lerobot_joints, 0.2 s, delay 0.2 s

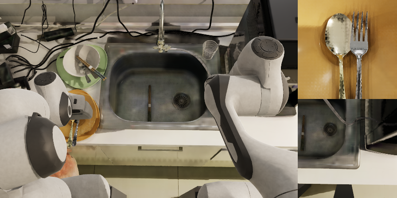R joints -1 -43 1 -156 -1 116 44, 328 -252 551, 5 -2 -100, 2 -100 3, 78. L joints 11 -5 5 -165 4 149 54, 302 339 310, -18 -3 -98, 7 -100 1, 41. Camera -27 3 1343, 38 2 -92, 2 -100 -1
{"right_j1.pos": -0.8, "right_j2.pos": -43.3, "right_j3.pos": 0.9, "right_j4.pos": -156.3, "right_j5.pos": -0.8, "right_j6.pos": 115.8, "right_j7.pos": 44.2, "right_grip.pos": 100, "left_j1.pos": 11.4, "left_j2.pos": -4.6, "left_j3.pos": 4.7, "left_j4.pos": -164.6, "left_j5.pos": 3.9, "left_j6.pos": 149.4, "left_j7.pos": 53.9, "left_grip.pos": 52}

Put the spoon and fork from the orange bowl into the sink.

{"right_j1.pos": -0.8, "right_j2.pos": -43.3, "right_j3.pos": 0.9, "right_j4.pos": -156.3, "right_j5.pos": -0.8, "right_j6.pos": 115.8, "right_j7.pos": 44.2, "right_grip.pos": 100, "left_j1.pos": 10.8, "left_j2.pos": 7.7, "left_j3.pos": 4.2, "left_j4.pos": -161.6, "left_j5.pos": 3.0, "left_j6.pos": 158.0, "left_j7.pos": 52.9, "left_grip.pos": 55}
